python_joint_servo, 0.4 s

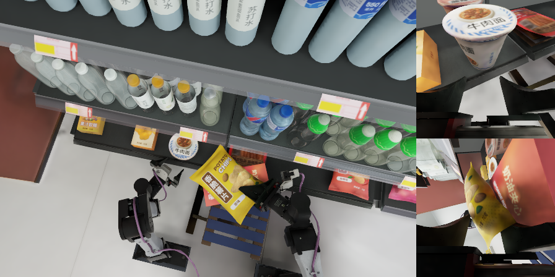R joints 20 75 60 -12 -38 73, 295 -2 286, 44 82 -36, -17 -31 -93, 69. L joints 27 114 19 77 49 14, 358 296 30, 90 -39 -20, -39 -92 0, 87. Camera 218 113 1262, 23 5 -97, 22 -97 0
right.servo_j([0.352, 1.302, 1.041, -0.213, -0.666, 1.269])
right.gripper.move(0.069)
left.servo_j([0.473, 1.993, 0.338, 1.343, 0.852, 0.238])
left.gripper.move(0.087)

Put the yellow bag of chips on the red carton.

right.servo_j([0.353, 1.301, 1.044, -0.208, -0.660, 1.274])
right.gripper.move(0.058)
left.servo_j([0.473, 1.996, 0.339, 1.347, 0.852, 0.238])
